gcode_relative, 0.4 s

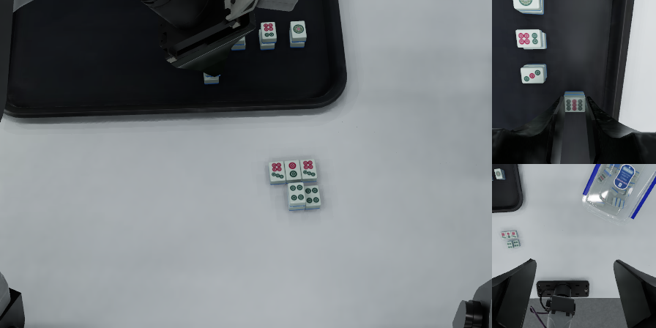R 271 -275 314, 49 0 -87, -1 -100 0, 87. L 342 24 43, 4 -56 -83, -100 -8 0, 22. Camera -114 -1 717, 43 -1 -90, 0 -100 1

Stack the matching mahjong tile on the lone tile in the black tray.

T2 G91 G1 X0.1 Y0.0 Z-0.5 A0.0 B0.0 C0.0 S11.6
